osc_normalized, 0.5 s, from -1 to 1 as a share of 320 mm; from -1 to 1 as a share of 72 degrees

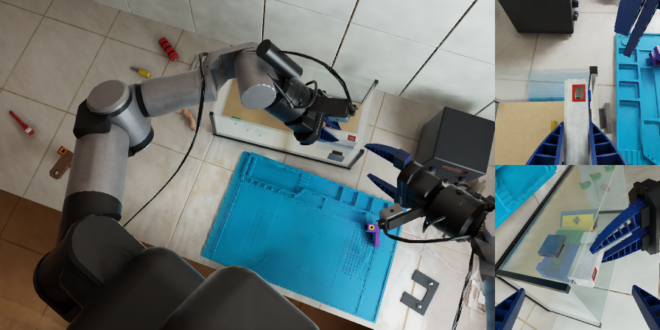R 498 -39 170, 8 88 -47, 14 46 88, 99. L 505 68 152, 30 -64 -71, -91 -42 -1, 22. Camera 127 12 1055, 21 17 -96, 64 -77 0

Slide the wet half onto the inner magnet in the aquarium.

[0.000, 0.000, 0.000, 0.000, 0.000, 0.000, -0.93, 0.011, -0.024, 0.000, 0.000, 0.000, 0.000, 1.00]
